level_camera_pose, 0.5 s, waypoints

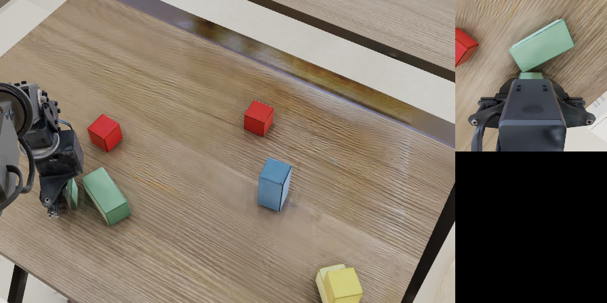R -195 564 347, 0 100 1, 12 1 -99, 29. Camera 585, 0 81 58, 100 0 0
R451641337500600501512501401029

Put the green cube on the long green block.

R452630337499600501512501401016
